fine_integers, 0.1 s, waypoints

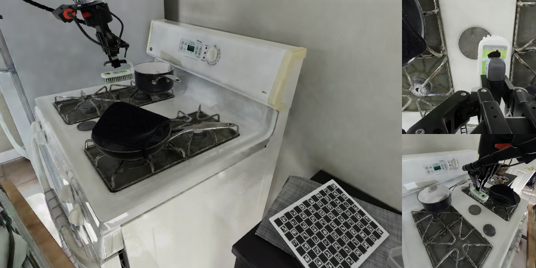R 466 217 203, 18 -10 -98, 26 96 -6, 20. Camera 72 -467 409, 66 54 -53, 65 -76 4
46631,21700,20253,3803,29234,-1195,1980

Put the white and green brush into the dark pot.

50698,23870,20753,4713,29369,-1159,25
